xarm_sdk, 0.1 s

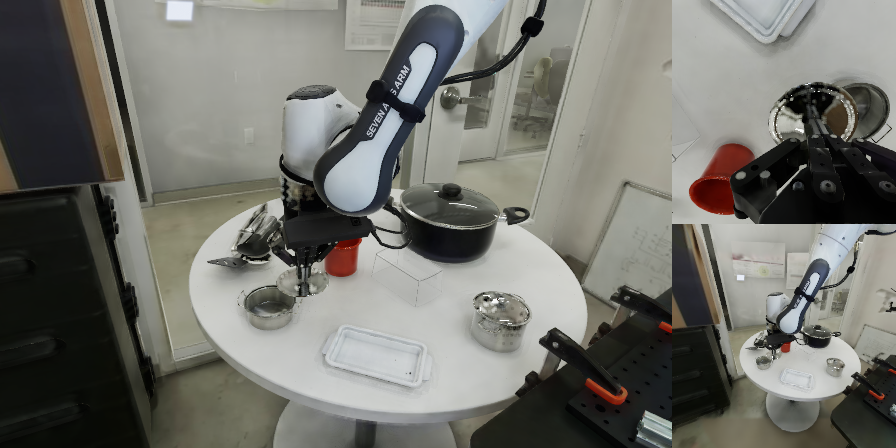R 589 246 94, 14 -2 -99, 23 97 1, 2. Camera 38 552 519, 74 -50 -45, -56 -83 2
arm.set_servo_cartesian([588.8, 246.4, 94.4, 179.4, 8.2, 166.5])
arm.set_gripper_position(20)

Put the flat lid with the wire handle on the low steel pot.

arm.set_servo_cartesian([610.1, 269.9, 80.7, 180.1, 9.6, 156.6])
arm.set_gripper_position(6)
